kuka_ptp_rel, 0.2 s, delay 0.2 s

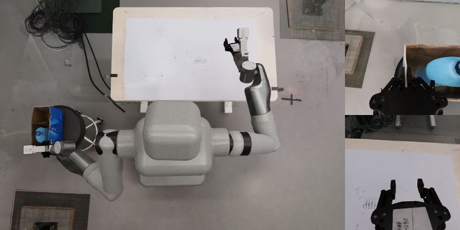R joints 0 44 -4 -115 56 47 -18, 512 -295 213, 83 11 -55, 14 -99 1, 41. L joints 42 7 -52 -95 -62 14 39, -33 708 24, -7 79 -61, 100 9 0, 4. Camera -10 7 1323, 13 -1 -99, 1 -100 1

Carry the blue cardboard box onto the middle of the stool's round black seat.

R: GRIP(42.0)
L: PTP_REL {A1 -0.36, A2 0.13, A3 0.35, A4 1.09, A5 0.36, A6 -0.64, A7 -0.56}
L: GRIP(0.0)
